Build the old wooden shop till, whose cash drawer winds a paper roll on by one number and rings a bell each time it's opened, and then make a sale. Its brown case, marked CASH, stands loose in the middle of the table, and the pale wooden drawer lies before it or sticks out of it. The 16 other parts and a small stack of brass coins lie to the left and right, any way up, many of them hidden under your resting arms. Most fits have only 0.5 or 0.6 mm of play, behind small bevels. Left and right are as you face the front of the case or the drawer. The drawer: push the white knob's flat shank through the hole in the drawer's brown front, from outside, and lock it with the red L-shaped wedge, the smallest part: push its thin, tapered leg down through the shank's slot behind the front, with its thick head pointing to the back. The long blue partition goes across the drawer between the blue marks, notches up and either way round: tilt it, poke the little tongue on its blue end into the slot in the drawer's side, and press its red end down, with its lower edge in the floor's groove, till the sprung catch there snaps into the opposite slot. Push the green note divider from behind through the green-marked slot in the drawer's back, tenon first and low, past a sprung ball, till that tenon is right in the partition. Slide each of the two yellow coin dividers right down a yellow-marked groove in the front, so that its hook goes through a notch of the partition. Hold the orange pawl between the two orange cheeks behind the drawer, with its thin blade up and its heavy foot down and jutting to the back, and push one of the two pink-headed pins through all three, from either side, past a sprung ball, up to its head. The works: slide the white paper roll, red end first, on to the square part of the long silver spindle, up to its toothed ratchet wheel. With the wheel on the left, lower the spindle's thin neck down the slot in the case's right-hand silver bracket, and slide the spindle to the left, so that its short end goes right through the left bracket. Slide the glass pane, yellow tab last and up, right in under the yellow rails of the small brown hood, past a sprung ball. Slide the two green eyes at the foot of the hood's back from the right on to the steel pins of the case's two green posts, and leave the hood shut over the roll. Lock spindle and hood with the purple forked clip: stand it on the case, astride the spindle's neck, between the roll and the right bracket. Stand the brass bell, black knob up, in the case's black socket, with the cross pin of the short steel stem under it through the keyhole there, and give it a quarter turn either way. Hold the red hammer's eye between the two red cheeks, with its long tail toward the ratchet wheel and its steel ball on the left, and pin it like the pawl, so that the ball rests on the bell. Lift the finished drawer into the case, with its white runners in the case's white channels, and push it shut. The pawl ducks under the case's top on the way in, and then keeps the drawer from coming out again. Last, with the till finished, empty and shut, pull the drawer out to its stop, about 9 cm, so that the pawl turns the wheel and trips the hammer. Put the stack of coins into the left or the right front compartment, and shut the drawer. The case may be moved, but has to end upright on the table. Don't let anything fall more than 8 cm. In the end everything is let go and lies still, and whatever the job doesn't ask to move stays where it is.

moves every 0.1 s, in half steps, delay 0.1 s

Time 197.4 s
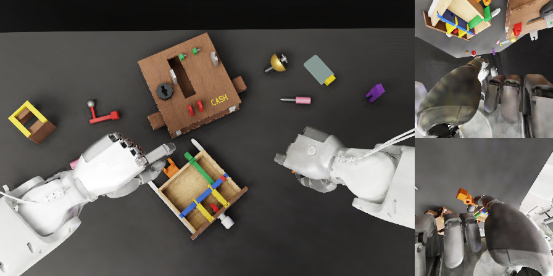C576 R542731288498600502566503425003e596617251 L480713292564569533538434565016e395651218

R444548425499440497500e455530531
R439556404498430499500e446538532
R438558388497426503500e442546530
R445552380494428506500e444546527
R457544389492434505500e448544520
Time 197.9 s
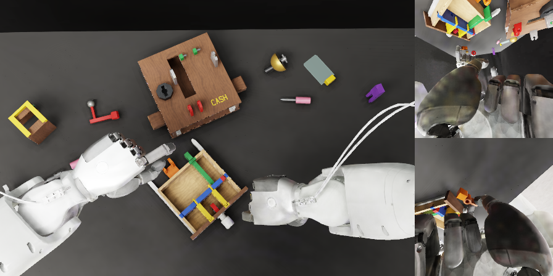C576 R527744264497600500597503476003e585625259 L480713292564569533538434565016e395651218

R470532411494448506500e459536513
R482518443496470505500e476522506
R493506478497490501500e490508503
R499500496
hold
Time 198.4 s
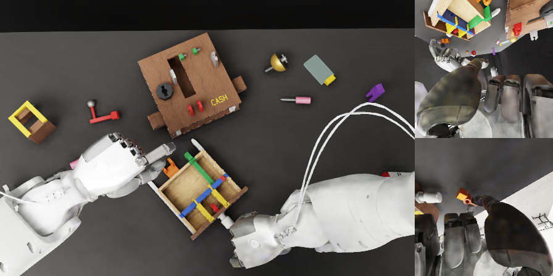C576 R522750248495600494600506508003e577632261 L480713292564569533538434565016e395651218

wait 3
R500504500
R500506500
R498508499
R498508499501500503500
R498506499
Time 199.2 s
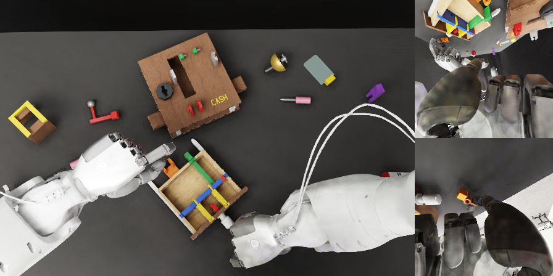C576 R522752248494600494600506508003e576633261 L480713292564569533538434565016e395651218

R500506500e482498504
R500508500e477498505
R497504501
R498504499
R500506500502502501500
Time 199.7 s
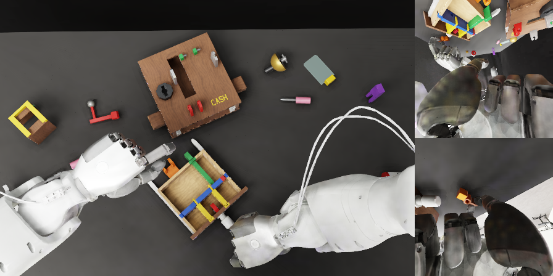C576 R522753248494600495599507508003e574634262 L480713292564569533538434565016e395651218

R500508500
R500508500
R500506500e484500503
Re486498503
hold
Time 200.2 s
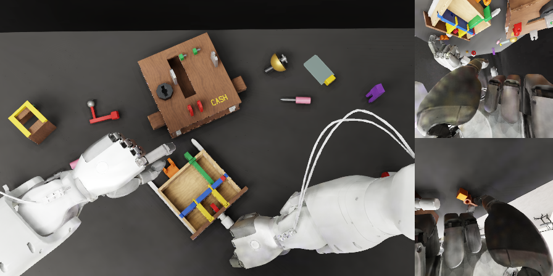C576 R522755248493600495599507507003e572635262 L480713292564569533538434565016e395651218

hold
hold
R500500500499500502515
R500500500499500502515
R500500500500500500508
hold
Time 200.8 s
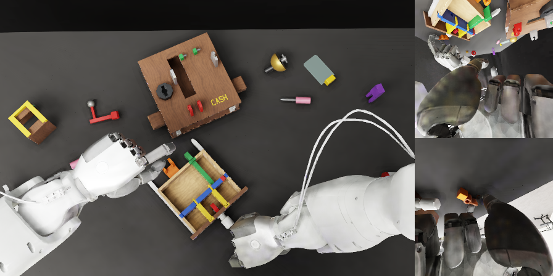C576 R522755248493600495599508507012e572634262 L480713292564569533538434565016e395651218

hold
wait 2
R502482501
R502466501
R503460503
R503460503
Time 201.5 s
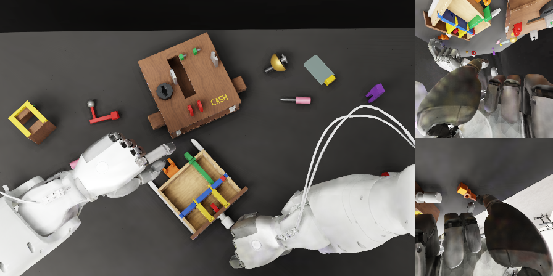C576 R522749248492600495599508507013e573630262 L480713292564569533538434565016e395651218

R503478503
R501494503
hold
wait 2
R518496521501508498500e514492497
R563484572500528494500e547476487
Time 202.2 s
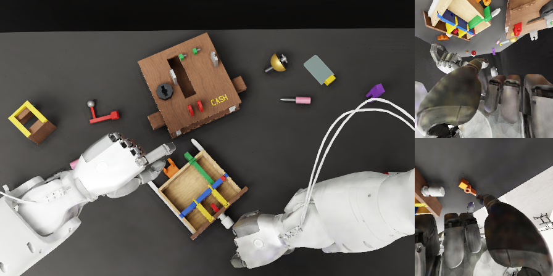C576 R523746249493600495600507506013e576626261 L480713292564569533538434565016e395651218

R609464618501546492500e579460471
R626448628501556496500e591454459
R615444607501552504500e584464456
R576460566500532506500e555478466
R528484523501512503500e520492486
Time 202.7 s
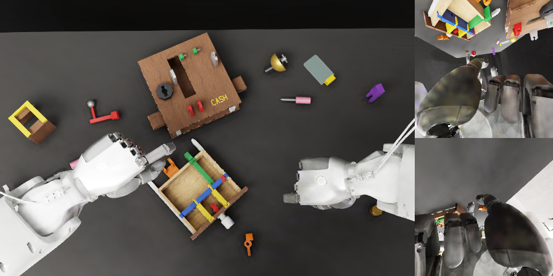C576 R550735276494600497594505466013e593617254 L480713292564569533538434565016e395651218

R503496503
hold
hold
hold
L512506496497502501500e504502506
L544524484493512508500e519506524
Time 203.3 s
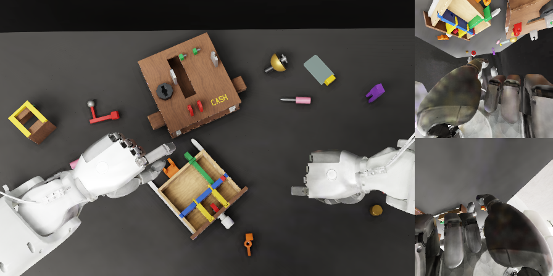C576 R552734278493600498593506463013e596616252 L481713292564569533538434565016e397652219

L585546465487526519500e539508546
L613562445485536529500e556508563
L621572429486544538500e574506571
L615574416488548545500e586500574
L602570411492548550500e596494571
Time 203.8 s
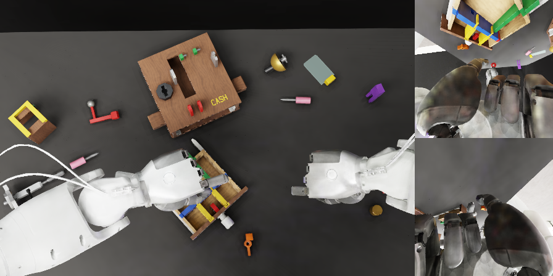C576 R552734278493600498593506463013e596616252 L506729278549587505571457556016e410653232

L579564416498546552500e599490561
L556554427503542550500e597488550
L537542445506534543500e585486537
L522528463507526532500e566488524
L509514480506516519500e540492514
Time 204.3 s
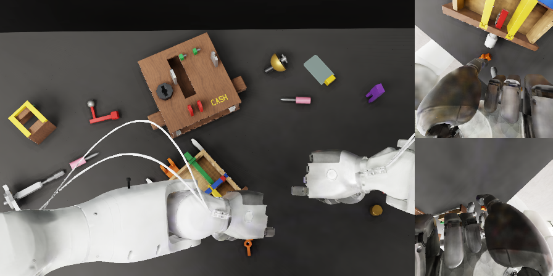C576 R552734278493600498593506463013e596616252 L523745259505600495597497524016e433651246

L503506492502506505500e513496505
L500502500
hold
hold
hold
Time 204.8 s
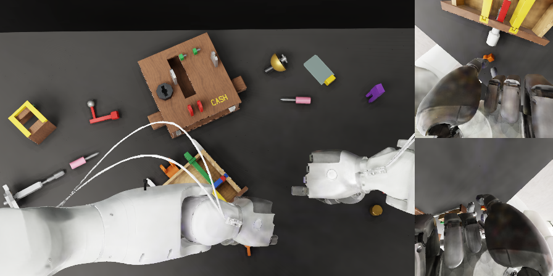C576 R552734278493600498593506463013e596616252 L523746258499600497598501519016e437650247

L502512501500502500506
L502524501502504501506
L501518496
L501516496
L501524498501502498500
L501526498
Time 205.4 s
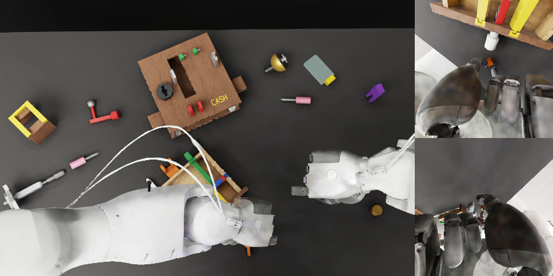C576 R552734278493600498593506463013e596616252 L524751258499600498598501517020e439652247

L501524498
L501512498500500500479
L501502498500500500479
L500500500500500500491
L500500500500500500491
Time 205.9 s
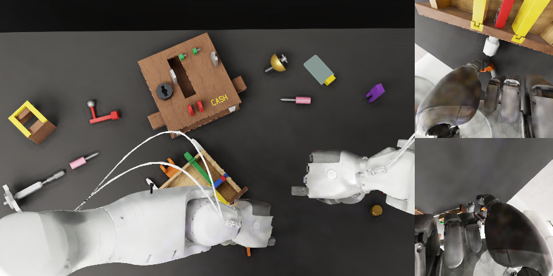C576 R552734278493600498593506463013e596616252 L524755257500600498599500517013e440654246

L500500500500500500491
L500470500
L500440500
L499420504
L499412504
L498450506
L499488504
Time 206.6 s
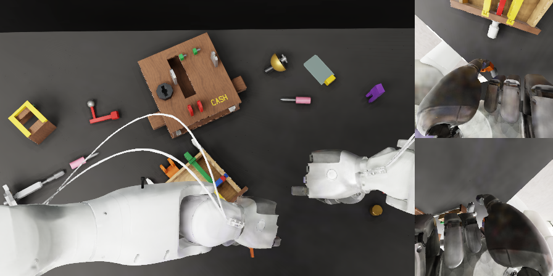C576 R552734278493600498593506463013e596616252 L524737258500600499599500517013e434644248

hold
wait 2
L499474497
L498446499
L499428504
L499420502
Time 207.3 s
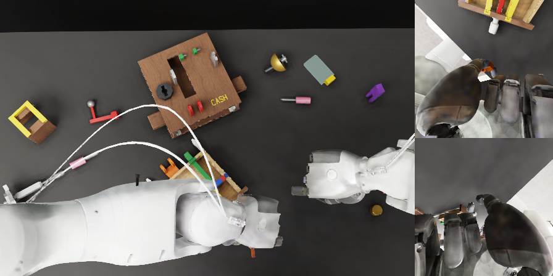C576 R552734278493600498593506463013e596616252 L524729257500600498599500517013e432640248

L499416504
L499416504
L499454502
L499490502
hold
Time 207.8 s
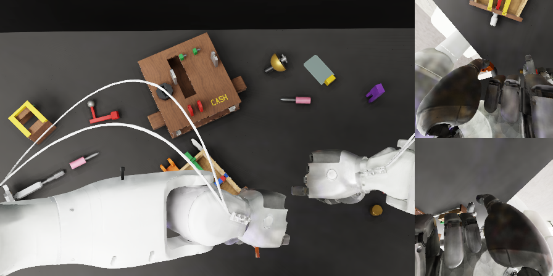C576 R552734278493600498593506463013e596616252 L524712257500600498599500517013e427630247

hold
L507496498496498494491e498508499
L530486498488490479491e487528495
L553472506478476460491e477554487
L558460521471464445491e466574477
L550450545466452435491e457588465
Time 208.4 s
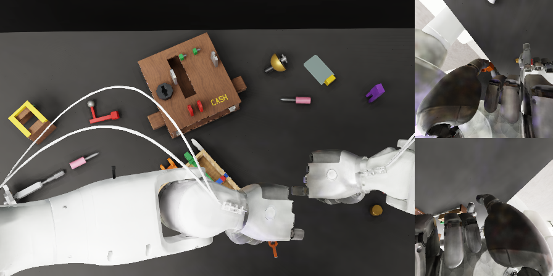C576 R552734278493600498593506463013e596616252 L533706259529595486591477534013e423641243

L523448578464440430491e454596451
L481458606465430432491e452594438
L436478624465424438491e452586427
L396506624468422446491e456574422
L372526613473424456491e461558424
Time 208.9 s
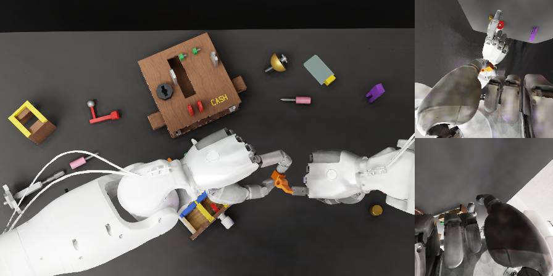C576 R552734278493600498593506463013e596616252 L526696285582558498533456583013e412661230

L368538589477434468491e469542433
L385540559483450481491e477528447
L429528532491472490491e486514467
L473512509497490497491e495506490
L496500501
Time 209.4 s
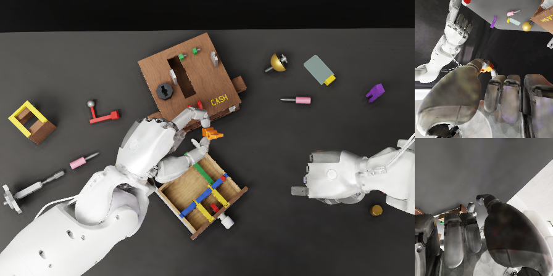C576 R552734278493600498593506463013e596616252 L499704302586541530483468593013e406670216

hold
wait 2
R484480509497512509500
R467460516493522519500
R462454518494526523500
R462454518494526523500e537504475
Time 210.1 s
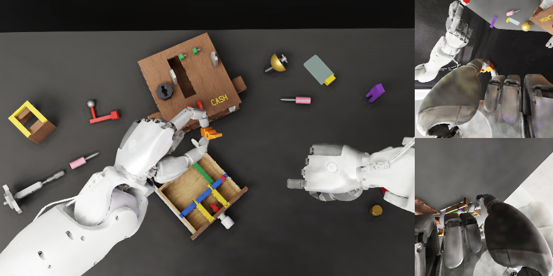C576 R548728280483599496587513452013e599615250 L499704302586541531482468593013e405670216

R462454518494526523500e537506475
R462454518494526523500
R459452519494526523500
R459452519494526523500
R461454520494526523500
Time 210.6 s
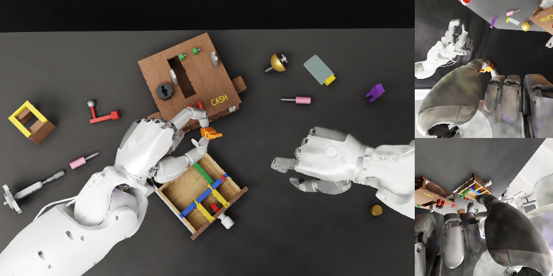C576 R537715285461592498568527431013e606616245 L499704302586541531482468593013e405670216

R461454520494526523500
R460454517494526523500
R459452519494526523500
R461452520494526523500e516514486
R462454518494526523500e515516488
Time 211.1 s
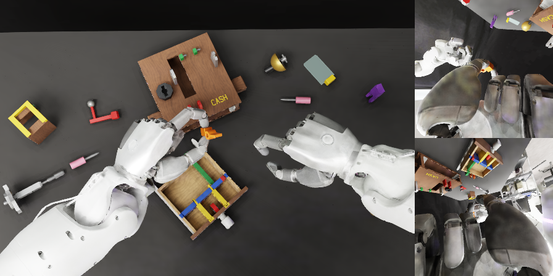C576 R524701291440580506538535415013e609617242 L499704302586541531482468593013e405670216

R462456518492528523500
R459454519492526523500
R460454517494526523500
R460454517494526521500
R478474509496514511500e502516501
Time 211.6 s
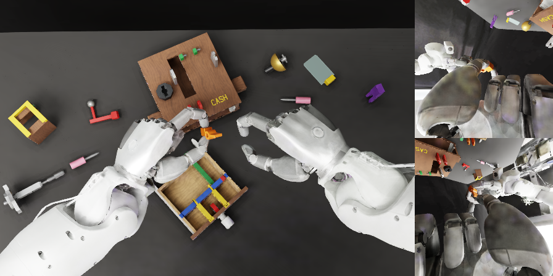C576 R515690296428568517510534407013e610620241 L499704302586541531482468593013e405670216

R495496502e508516495
hold
hold
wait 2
R491506501
R485512501
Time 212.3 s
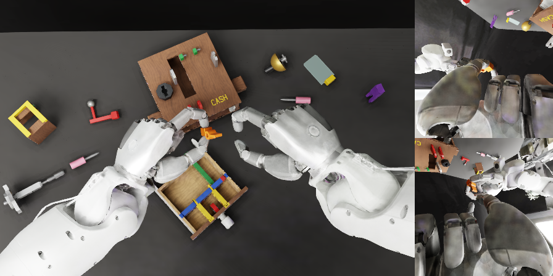C576 R513688297427566519506533406013e610622242 L499704302586541531482468593013e405670216

R485512501
R489508502e501520503
R489508502e504524499
R490510503
R491510501501500498500
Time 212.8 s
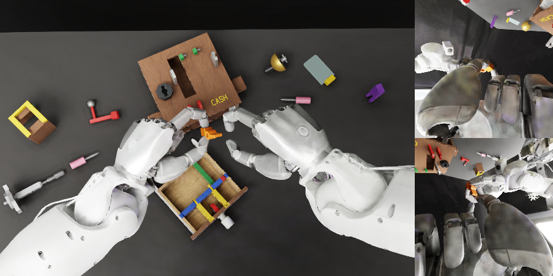C576 R509691297427566519506534406013e609625244 L499704302586541531482468593012e405670216

R491508501
R491506501e503520499
R493506502e505524498
R497508503
R493506502
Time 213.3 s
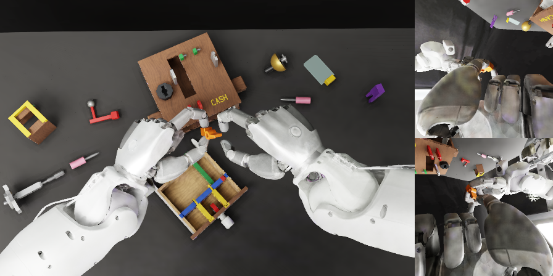C576 R507693298427566519506534406013e608629245 L499704302586541531482468593012e405670216

R494506500
R494504500e503518499
R495504502e503520497
R499506502
R496502501
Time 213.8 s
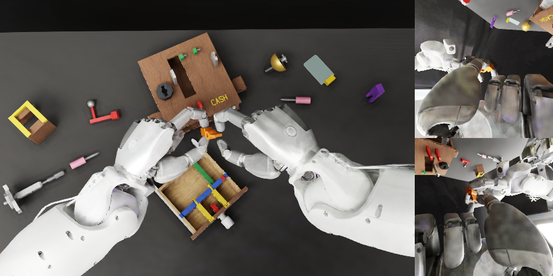C576 R506694298427566519506534406013e608631245 L499704302586541531482468593012e405670216

R494504500
R494504500
R495504502e503518497
R495504502e504520495
R496508501
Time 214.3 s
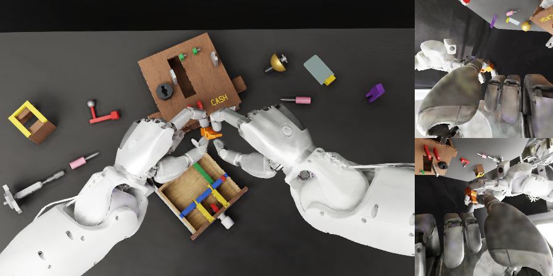C576 R505695298427566519506534406013e607633245 L499704302586541531482468593012e405670216

R496506501
hold
R498500499502502501485
R498498499502502501485
hold
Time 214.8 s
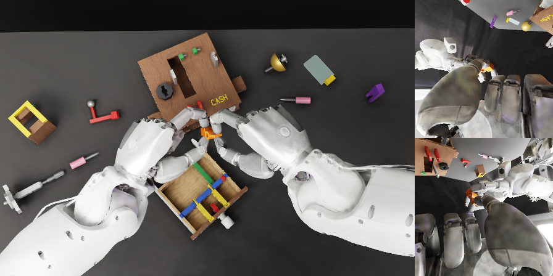C576 R504696299428566520505534406003e607635246 L499704302586541531482468593012e405670216

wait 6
L500500500500500500515
L500500500500500500515
L500502500500500500510
hold
hold
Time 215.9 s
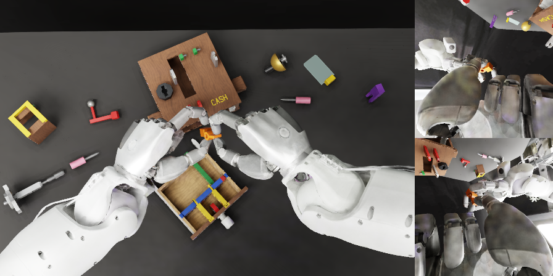C576 R504696298427566520505534406003e607635246 L499704302586541531482468593022e405670216

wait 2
L487484495
L472470490
L472460494
L484448498
L488448498
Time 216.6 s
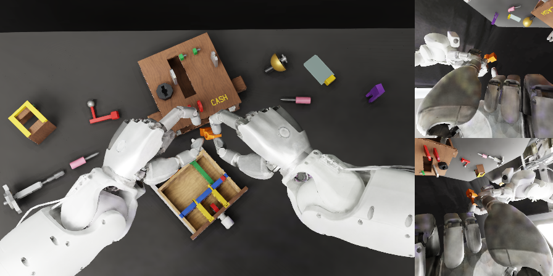C576 R504696298427566520505535406003e607635246 L495697300586541530482468593022e401667214

L488448498
L492470499
L496494501
hold
hold
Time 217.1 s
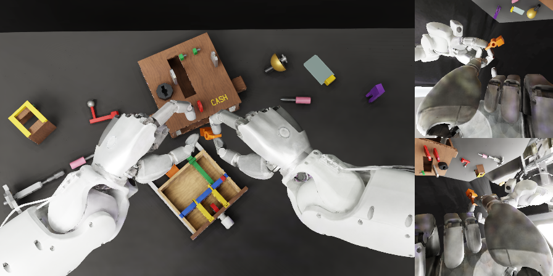C576 R504696298427566520505535406003e607635246 L493689300586541531482467593022e397663212

L468540512490492509500e496500492
L385638531465472532500e484498473
L281732525439452557500e474494454
L351648506461470537500e483496470
L324642475460468541500e484494469
L248682445444456556500e479490458
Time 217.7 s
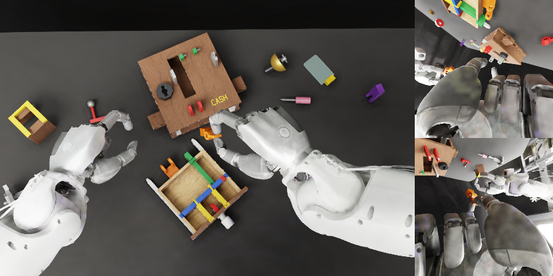C576 R504696298427566520505535406003e607635246 L457726303558576530463491593022e393662205

L295630439457464544500e482490466
L423542472485486518500e494496487
L489506496
hold
hold
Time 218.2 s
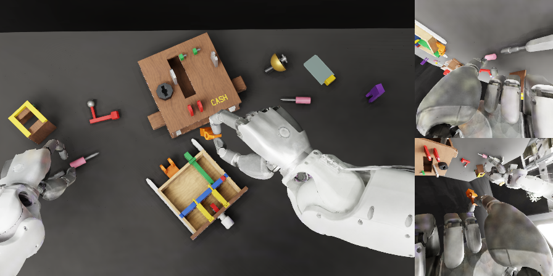C576 R504696298427566520505535406003e607635246 L425747294532593519447501585022e391661200

hold
L503512503
L507522505
L508518503
L508518503
L509522503
L511522504
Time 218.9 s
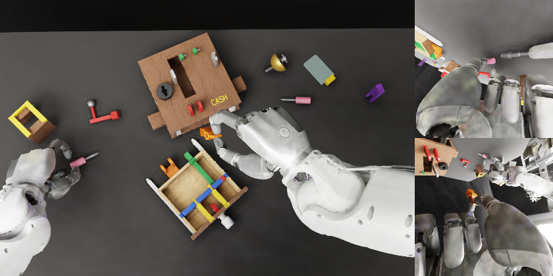C576 R504696298427566520505535406003e607635246 L427752296532593519446501584022e393664202

L509522505
L506512502501500498477
L504502499501500498477
L500500500500500500492
L500500500500500500492
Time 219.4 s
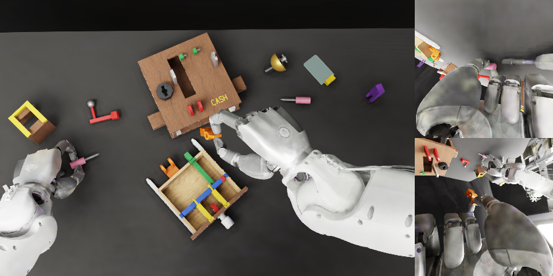C576 R504696298427566520505535406003e607635246 L428755296532593519446501584012e394665203

L500500500500500500492
L500470500
L500440500
L495420502
L496412501
L495450502
L494488500
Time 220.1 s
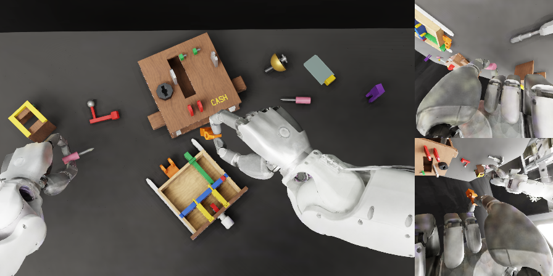C576 R504696298427566520505535406003e607635246 L429738296533593519447501585012e389658199

L499500497
hold
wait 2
L500476500
L500450500
L497430503
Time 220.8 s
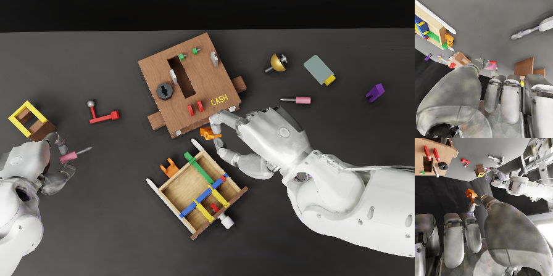C576 R504696298427566520505535406003e607635246 L429734296533593519447502585012e388656198

L497422501
L497454503
L497490501
hold
hold
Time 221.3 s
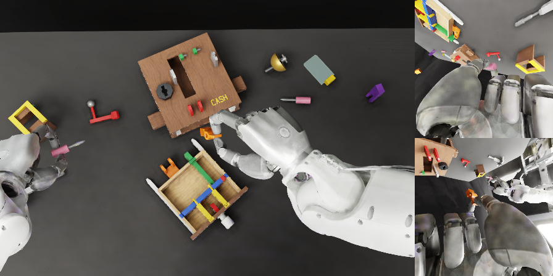C576 R504696298427566520505535406003e607635246 L428723296532593519446501584012e386651196

L509504499498500495492e501502503
L532518494494498487492e506506513
L562536488489496477492e511512527
L585546484486492469492e516514538
L597552480482488466492e522516546
L596556475477486468492e526514552
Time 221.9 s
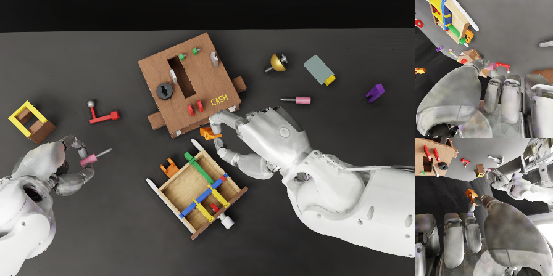C576 R504696298427566520505535406003e607635246 L445734292552585511443525579012e389654204

L585558471475484474492e527510554
L570554470478482479492e530506553
L553550470479484486492e529502549
L537544475481486493492e525500543
L523532483486488497492e520498533
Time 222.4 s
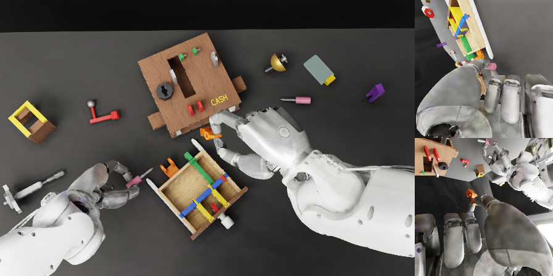C576 R504696298427566520505535406003e607635246 L461748283565576503439549562012e395655215

L512518490492494499492e512498519
L503504499e504498508
hold
hold
hold
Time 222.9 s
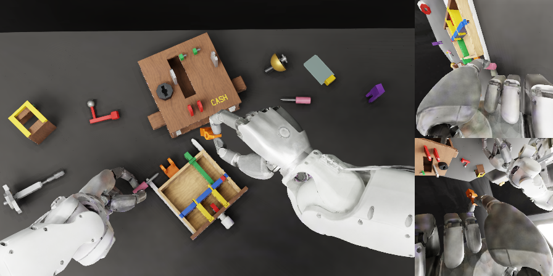C576 R504696298427566520505535406003e606635246 L463752281565576502437553557012e398655219

hold
R495510502499496497500e494502504
R483534505498490489500e479506518
R465560502495480477500e459510532
R453582502494472468500e438516542
R444594501495468462500e422522546
R438598495493466459500e407524545
